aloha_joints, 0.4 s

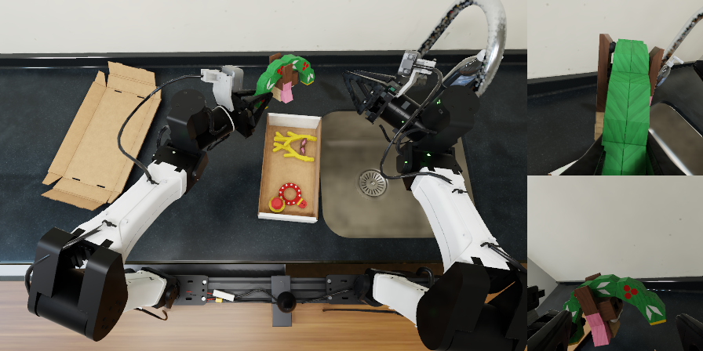R joints -8 85 52 31 -55 37, 421 -172 292, 68 73 -3, 55 -55 -63, 68. L joints -20 92 54 27 31 -16, 415 6 239, 61 -77 -17, -68 -63 38, 23. Camera 90 1 780, 26 1 -96, 0 -100 -1
[-0.349, 1.603, 0.942, 0.464, 0.534, -0.283, 0.24, -0.143, 1.476, 0.903, 0.533, -0.965, 0.640, 0.71]

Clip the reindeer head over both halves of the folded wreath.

[-0.344, 1.616, 0.928, 0.453, 0.539, -0.270, 0.13, -0.081, 1.473, 0.976, 0.306, -0.842, 0.117, 0.62]
